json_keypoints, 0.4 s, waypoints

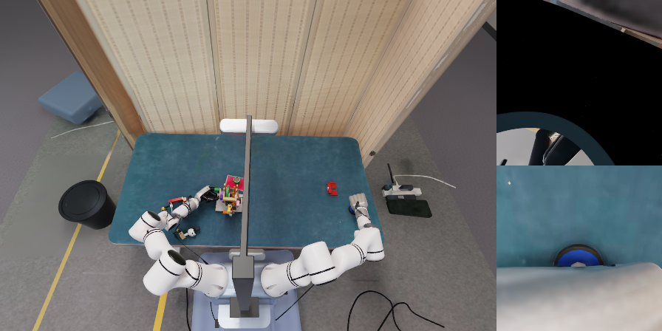R 390 -602 16, 0 0 -100, 100 1 0, 26, tips -24 96 121, -43 117 146, -35 73 84, -48 74 69, -61 80 56. L 440 121 86, 2 -97 26, 94 -7 -33, 0, tips 21 96 103, 51 106 132, 44 73 82, 57 75 69, 70 80 55. Camera -156 -2 1303, 54 -1 -84, -1 -100 1
{"right": {"points": [390.0, -602.8, 136.5, 366.8, -602.8, 16.5, 413.0, -602.2, 16.4], "thumb": [-24.2, 95.8, 120.8], "index": [-42.6, 116.6, 145.8], "middle": [-34.9, 73.5, 83.9], "ring": [-47.6, 74.4, 69.1], "little": [-61.5, 80.5, 55.8]}, "left": {"points": [437.8, 236.6, 55.1, 449.3, 119.9, 82.5, 430.5, 121.3, 89.2], "thumb": [21.1, 96.1, 102.9], "index": [51.2, 105.8, 132.3], "middle": [44.5, 73.2, 82.3], "ring": [57.3, 75.1, 68.6], "little": [69.9, 80.4, 54.5]}}

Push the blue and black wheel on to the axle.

{"right": {"points": [390.1, -603.6, 134.1, 380.3, -603.1, 14.1, 400.3, -602.9, 14.1], "thumb": [-23.3, 97.2, 118.5], "index": [-42.5, 113.8, 144.9]}, "left": {"points": [437.7, 236.7, 55.1, 449.2, 119.9, 82.4, 430.4, 121.3, 89.0], "thumb": [21.3, 96.1, 103.3], "index": [51.0, 105.0, 131.9]}}
